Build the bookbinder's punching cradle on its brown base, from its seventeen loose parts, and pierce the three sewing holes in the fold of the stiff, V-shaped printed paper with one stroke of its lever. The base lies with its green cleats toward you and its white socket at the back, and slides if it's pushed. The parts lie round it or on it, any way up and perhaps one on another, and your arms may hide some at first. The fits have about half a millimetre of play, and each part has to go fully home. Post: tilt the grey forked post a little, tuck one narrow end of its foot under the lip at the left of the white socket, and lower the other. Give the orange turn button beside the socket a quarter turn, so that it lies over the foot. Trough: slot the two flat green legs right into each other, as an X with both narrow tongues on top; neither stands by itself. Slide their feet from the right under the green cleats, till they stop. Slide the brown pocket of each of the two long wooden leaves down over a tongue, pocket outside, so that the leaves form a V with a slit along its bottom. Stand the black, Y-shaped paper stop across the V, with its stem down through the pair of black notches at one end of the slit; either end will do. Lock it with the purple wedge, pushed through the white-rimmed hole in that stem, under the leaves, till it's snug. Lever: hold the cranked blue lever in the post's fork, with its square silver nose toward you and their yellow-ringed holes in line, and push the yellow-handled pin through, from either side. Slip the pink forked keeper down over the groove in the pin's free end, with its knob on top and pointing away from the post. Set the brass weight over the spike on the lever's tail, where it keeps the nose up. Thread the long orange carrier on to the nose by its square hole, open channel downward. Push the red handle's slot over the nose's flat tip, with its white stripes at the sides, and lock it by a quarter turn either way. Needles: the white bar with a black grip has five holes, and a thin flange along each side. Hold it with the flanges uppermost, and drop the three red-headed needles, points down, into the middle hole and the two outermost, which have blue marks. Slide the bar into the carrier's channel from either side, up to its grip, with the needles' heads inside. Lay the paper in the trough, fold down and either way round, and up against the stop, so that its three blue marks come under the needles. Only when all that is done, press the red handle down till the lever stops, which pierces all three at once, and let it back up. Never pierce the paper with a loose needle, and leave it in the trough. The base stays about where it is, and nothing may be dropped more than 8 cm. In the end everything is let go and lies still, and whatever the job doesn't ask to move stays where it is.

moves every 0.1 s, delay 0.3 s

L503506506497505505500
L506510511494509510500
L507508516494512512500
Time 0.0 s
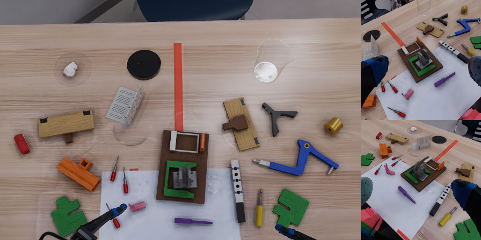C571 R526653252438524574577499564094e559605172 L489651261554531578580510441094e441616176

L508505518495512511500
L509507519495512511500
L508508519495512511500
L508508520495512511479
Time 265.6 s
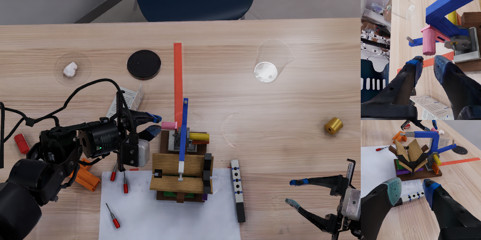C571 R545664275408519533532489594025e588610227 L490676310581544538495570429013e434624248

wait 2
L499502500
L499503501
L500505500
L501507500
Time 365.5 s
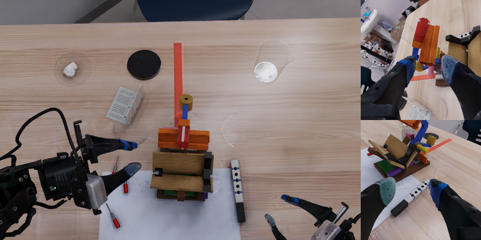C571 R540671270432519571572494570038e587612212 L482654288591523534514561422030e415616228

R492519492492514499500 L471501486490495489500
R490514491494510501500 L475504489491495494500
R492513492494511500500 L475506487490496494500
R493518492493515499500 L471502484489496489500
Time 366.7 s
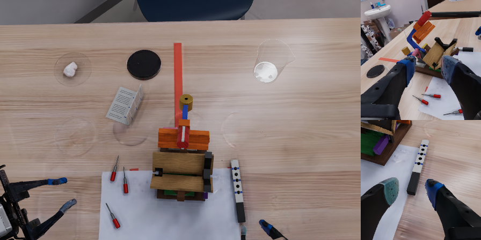C571 R533688263475540588596501527032e573624200 L455653273590501544543521412030e411610219

R498509497497505500500
R500508500497504499500
R499508502497504499500
R499507505499504499500e486506496
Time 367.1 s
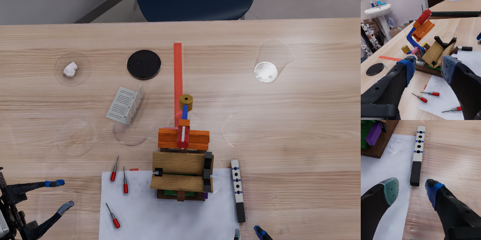C571 R531693262486546588599501515032e567627197 L455654273590502544543520412030e411610219

R498507505499504500500e485506495
R499507502498504500500
R499506498
R499503499
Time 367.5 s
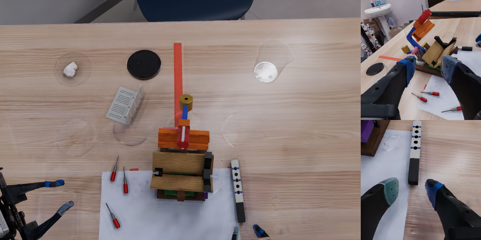C571 R531695264492547588600500510032e564629196 L454654273590502544543520412030e411610219

R500502500
hold
hold
hold
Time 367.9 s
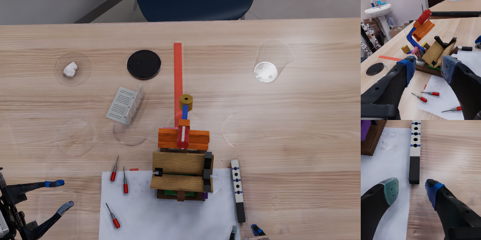C571 R531697263493549587600500508032e562630196 L454654273590502544543520412030e411610219

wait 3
R500504507
R500506514
R499506516
R499504510
R499504506
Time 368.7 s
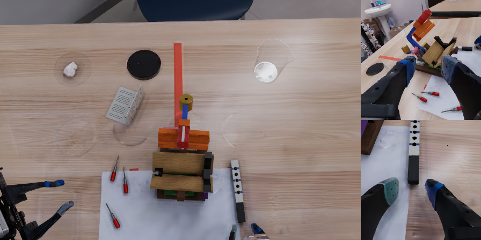C571 R531698265493549587600499508032e561630197 L454654273590502544543520412030e411610219

R499504506
R498504507
R498504507
R499503505
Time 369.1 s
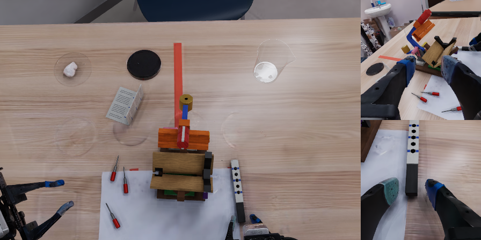C571 R531700269494549587600499508032e560632200 L454654273590502544543520412030e411610219

R499503505
R499504505e494502500
R498503504e494502499
hold
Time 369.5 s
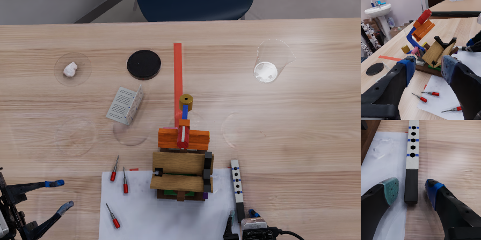C571 R530701271494549587600499508032e558634202 L454654273590502544543520412030e411610219

hold
R499500500500499501475
R499500500500499501475
R501500500500499500487
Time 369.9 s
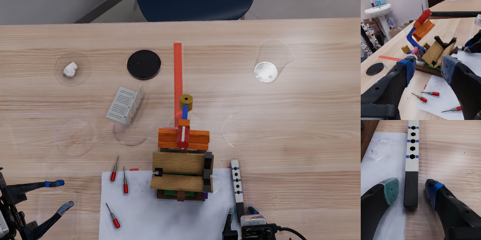C571 R530702273494549587600499508032e557634202 L454654273590502544543520412030e411610219

R501500500500500500493
R500500500500500500493
R500500500500500500493
hold
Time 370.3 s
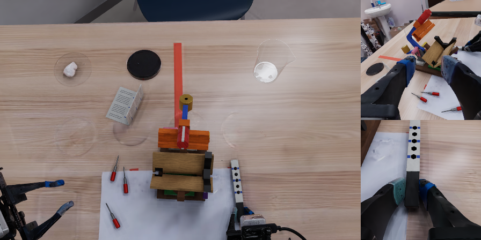C571 R530702273493549587600500508014e558633201 L454654273590502544543520412030e411611219

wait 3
R500488499 L506503501507503503500
R500476498 L512505502514506506500
R496466492501496501490 L514504504515506505500
R490465487500494502490 L513502505514505504500
R490469486500494502490 L511502504512505504500
R486470485500493503490e510483482 L511503503512505503500
R486469484499493503490e509482481 L510503503512505503500
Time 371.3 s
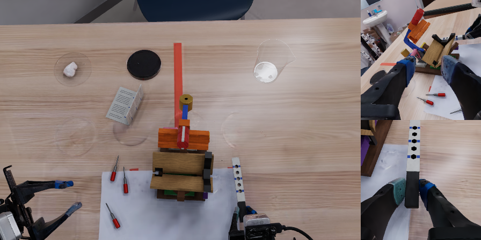C571 R530693272490549587599500511014e562630198 L458656273592502538535536413030e413613221

R486467483499493504490 L511504503512505504500
R491478490500495502490 L508502503507503502500
R489478490500494502490 L508502502507503502500
R485473488499492503490e509484491 L509503501510504504500
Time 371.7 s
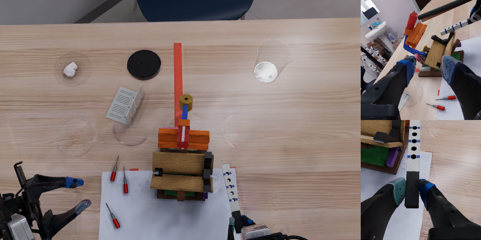C571 R524680265479549584597505522014e568623192 L462658273595503531525554419030e415616223

R481467486499489505490e510481490 L511504502512505504500
R479468490499487505490 L513504503513506505500
R476470494500485505490 L514505503515507505500
R480477497500489505490 L511502503511505503500
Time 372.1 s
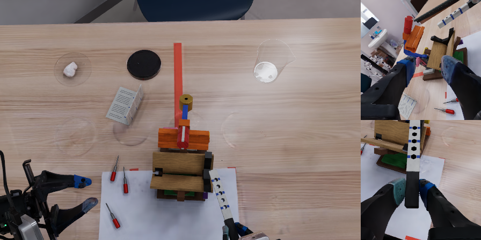C571 R519672261470549581595508531014e572618191 L464659274596504527519562424030e416617225

R478487503499488505490 L512503504512505504500
R474491511499485506490 L514505503516507506500
R473498520500484506490 L516505504516507506500
R476506525501485506490 L515504504515506505500
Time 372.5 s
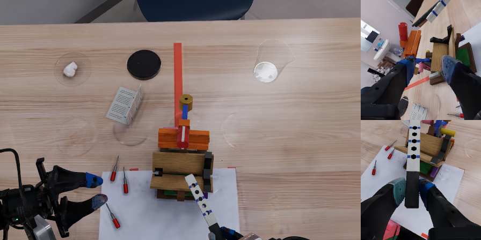C571 R511663259453549574587514547014e576616192 L468661274598506520509575435030e418619227

R484511522500490503490 L512503503511505504500
R486513521500492502490 L512503503511505504500
R485513518500492503490 L513503503513506504500
R489513517499493503490 L512502502512506503500
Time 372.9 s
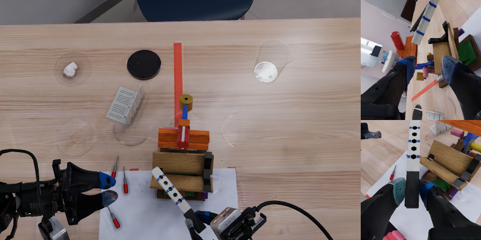C571 R501664267434545560573521565014e574623201 L473664275598512513495588452030e419621230

R495508511500496502490 L514502503513506504500
R499503507500497501490 L515504503515507505500
L512501502511505503500
R500499500 L511500502506503501500
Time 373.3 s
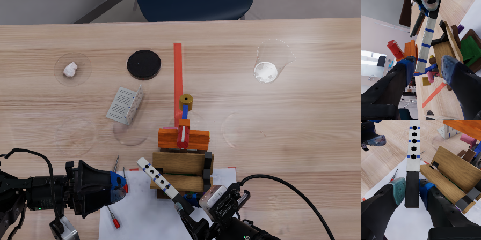C571 R497669273427543553566524571014e571629208 L477666276598518508485594468030e421621232

R502499498 L510500501504502501500
R502499497 L511500501504502501500
R502499497 L510500501504502501500
R501498497 L510500501504502500500
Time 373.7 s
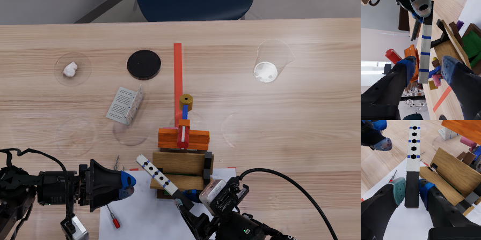C571 R497668273426542552565524572014e571629209 L480667277598521506481596479030e422622233

R501497498 L510500501503502500500
R501497498 L509501501503502500500
R501497499 L506500501
R500498499 L503500500
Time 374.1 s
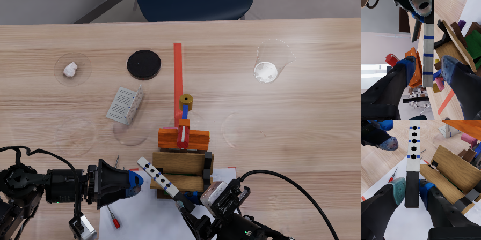C571 R498669272426543551564524572014e572628209 L484667278597522505479596484030e423622234

hold
hold
R500498499
hold
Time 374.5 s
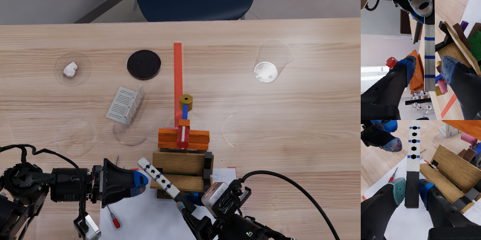C571 R498668272426543551564525573014e572628209 L485667278598521504480597485030e423623235

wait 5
L507502499499500501500
L513503498
L515502496498501500500
L512502497
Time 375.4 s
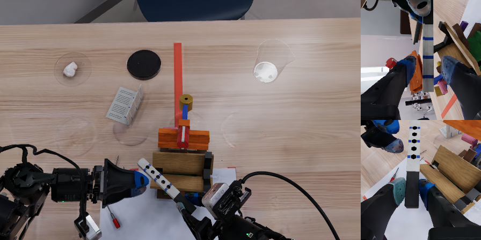C571 R498668272425543551564525573014e572628208 L485667278597522504479597486030e423623235

L510502499
L509501500
L508501500
L508501500
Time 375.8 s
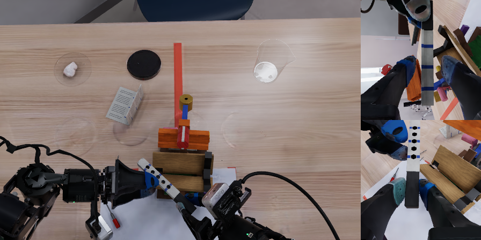C571 R498668272425543551564525573014e572628208 L490668277597523503478596485030e425624235

L508501500
L506500500
L503500500
hold
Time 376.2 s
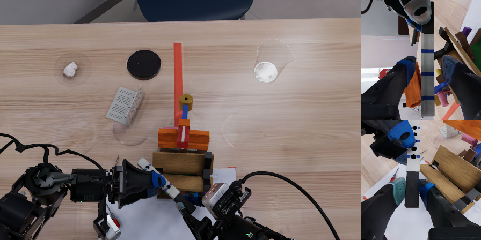C571 R498668272425543551564525573014e572628208 L493669278597523503478596485030e426625236

L500500500500500500477
L500500500500500500477
L500500500500500500488
L500500500500500500493
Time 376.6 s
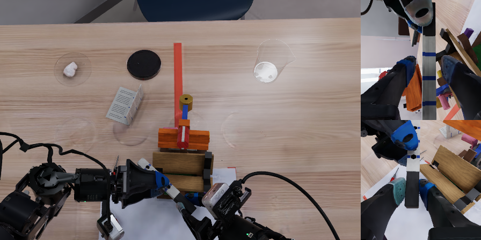C571 R498668272425543551564525573014e572628208 L494669278597522503478596485024e427625236

L500500500500500500493
L500500500500500500493
hold
hold
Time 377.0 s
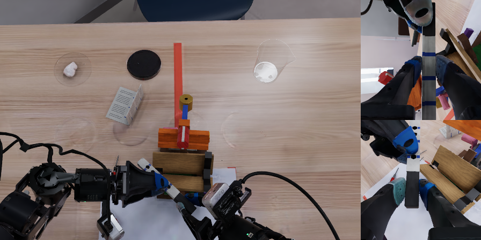C571 R498668272425542551564525573014e572628208 L494669278597522503478596485015e427625236

hold
hold
R500500500500500500514
R500500500500500500512
R500500500500500500509
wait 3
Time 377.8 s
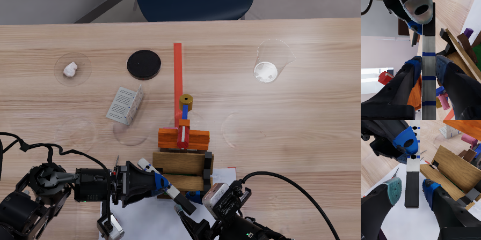C571 R498668272425542551564525573025e573628208 L494669278597523503478596485015e427625236

R507491495
R514482490
R521484492506497496500
R524490496512494493500
R526497500514492491500
R525501500514491491500
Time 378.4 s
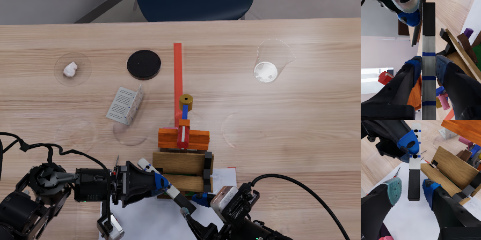C571 R503663270425542552564522574025e577623207 L494669278597523503478596485015e427625236

R526504501515491490500
R527506501514492490500
R527505502514492490500 L510496501496494502490
R527505502514492490500 L521493502491489503490
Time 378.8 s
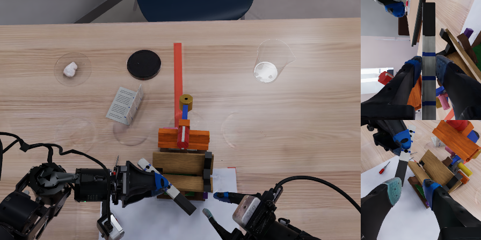C571 R512661270424538552555497583025e584615208 L494669278597523503478596485015e426625236

R528505503515493490500 L528490499489488503490
R528505503515493490500 L528491499489488503490
R528505502514492490500 L529492500489488503490
R528504502514492490500 L531494501489488502490
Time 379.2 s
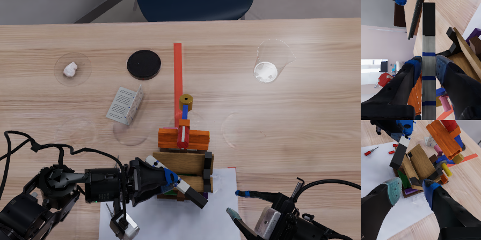C571 R522662271422536551544473586025e588609210 L501667280595528514477593472015e426626235

R529504503515493490500 L533496501490488502490
R529504503515493490500 L533498501490487502490
R528505503514493490500 L533501501489488501490
R525504503513493490500 L531503500490489501490
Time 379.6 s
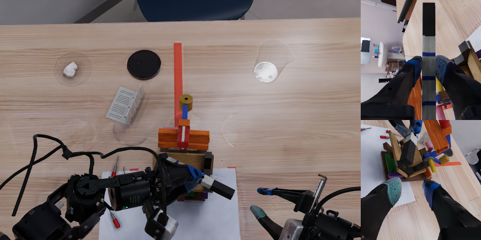C571 R531662272420535550531453582025e590606211 L510666281590535525478587456015e428628233

R519502504510496493500 L523502500493493500490
R510502506507498496500e498506498 L518502499494494500490
R504503507505498497500 L514504502495494501490
R502503507504499498500 L513505501495495501490
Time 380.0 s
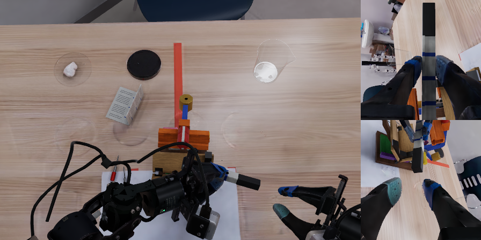C571 R540664272419535548517435574025e590604212 L521668282583543535483580442015e436633233

R502503506503499498500 L511505501496495501490
R501503504503499498500 L508504501497496500490
R501502503 L505502500498498499490
L502500499498497500490
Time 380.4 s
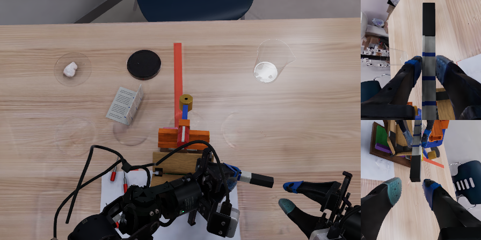C571 R542664275419535548511429569025e590606212 L527670283579547539487575436015e442636233

L501498499497496501490
L500497497
L497496497
L495498498
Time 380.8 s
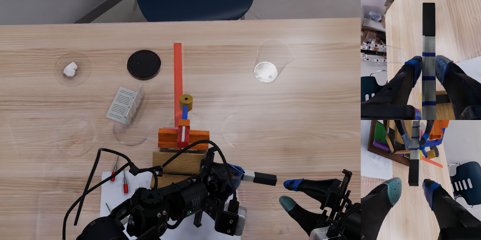C571 R542665275419535548510428569025e589607213 L527671283577550540488573433015e444637232

L495500500
L497500500
hold
hold
